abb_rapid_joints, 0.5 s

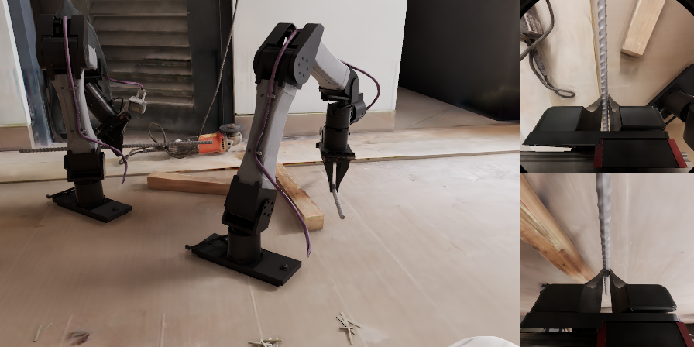R joints -5 112 83 -61 -2 -35, 331 -270 55, 0 3 -100, 51 -86 -3, 11. L joints 45 76 50 -68 32 97, 178 321 88, 33 -42 -85, -78 -62 0, 10. Camera -591 -637 464, 79 50 -36, 53 -85 0
T_ROB_R: MoveAbsJ [-4.7,112.4,83.1,-61.2,-2.1,-35.1], vmax, fine, tool0;
T_ROB_R: g_MoveTo 11.0;
T_ROB_L: MoveAbsJ [44.6,75.9,50.1,-68.1,31.9,97.3], vmax, fine, tool0;
T_ROB_L: g_MoveTo 9.8;

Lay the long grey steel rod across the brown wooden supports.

T_ROB_R: MoveAbsJ [-3.3,111.4,75.8,-55.5,0.0,-39.1], vmax, fine, tool0;
T_ROB_R: g_MoveTo 0.0;
T_ROB_L: MoveAbsJ [44.7,76.3,50.6,-68.4,32.6,97.4], vmax, fine, tool0;
T_ROB_L: g_MoveTo 0.0;
